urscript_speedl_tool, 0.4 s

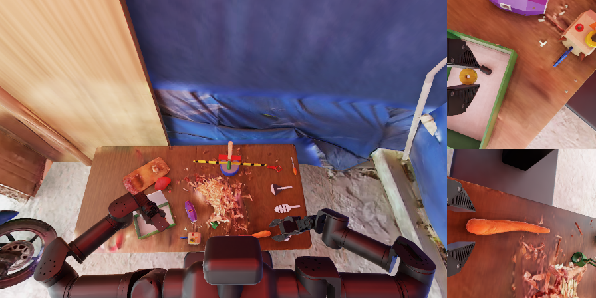R 232 1213 142, -49 87 -9, -18 0 98, 44. L -338 1184 203, 0 100 1, -75 0 -66, 24. Camera 1268, -1 90 44, 100 1 0

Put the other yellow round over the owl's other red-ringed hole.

speedl(in_tool([0.000, 0.000, 0.000, 0.00, 0.00, 0.00]), a=5) # right
rq_move(148) # right
speedl(in_tool([0.098, -0.051, -0.006, 0.00, 0.00, 0.52]), a=5) # left
rq_move(255) # left
